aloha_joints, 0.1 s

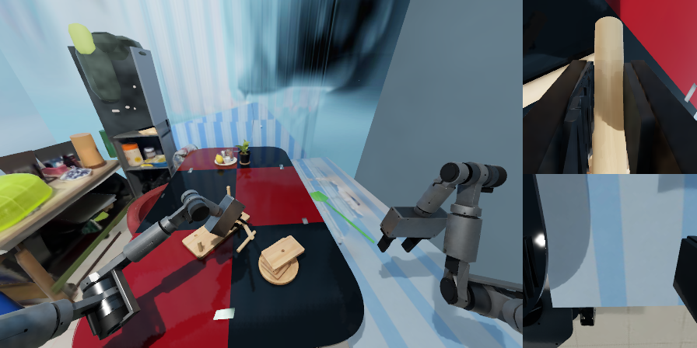R joints 131 -74 -54 -106 11 147 -9, 460 -440 160, 9 2 -100, 2 -100 -2, 72. L joints 39 99 -69 -76 -23 75 -97, 621 74 89, 40 -47 -79, 55 -56 61, 14. Base. Camera 79 -1 652, 87 0 -50, 0 -100 1
[0.683, 1.723, -1.213, -1.322, -0.401, 1.306, -1.688, 0.19, 2.286, -1.290, -0.936, -1.842, 0.190, 2.570, -0.152, 1.00, 0.000, 0.000, 0.000]

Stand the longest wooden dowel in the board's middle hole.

[0.708, 1.748, -1.322, -1.372, -0.353, 1.376, -1.960, 0.00, 2.286, -1.290, -0.936, -1.842, 0.190, 2.570, -0.152, 1.00, 0.000, 0.000, 0.000]
